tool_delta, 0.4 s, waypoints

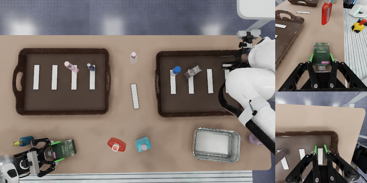R 418 834 193, -1 99 15, 100 1 1, 31. L -297 835 -159, 72 66 19, 25 0 -97, 64. Camera 854, 3 99 10, 100 -3 0

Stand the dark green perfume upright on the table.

R488509447500500500534 L501500499500500500459
